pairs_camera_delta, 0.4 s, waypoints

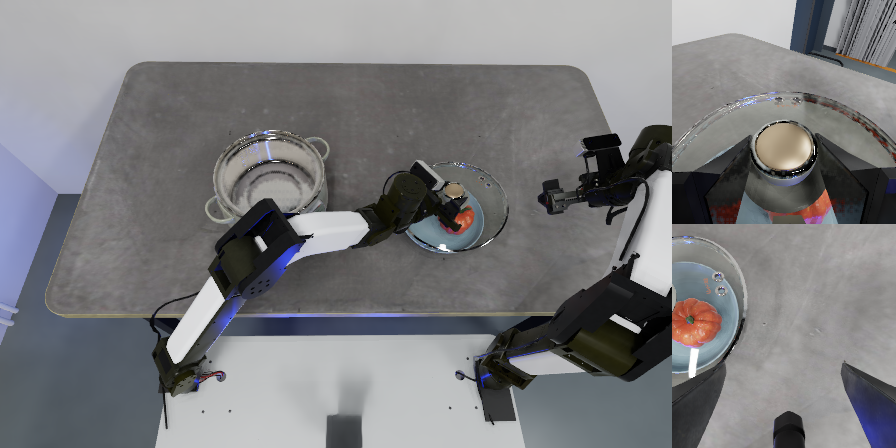R 437 -55 752, -11 1 99, 98 -16 11, 88. L 254 -67 838, 82 -29 50, 54 68 -49, 45. Camera 826, 1 -47 -88

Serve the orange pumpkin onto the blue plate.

R: position x=+1 y=+0 z=+1 rotation rx=+0.0 ry=+0.1 rz=+0.0 grip=+1 | L: position x=+4 y=+7 z=+12 rotation rx=+0.2 ry=+0.9 rz=-0.2 grip=-45
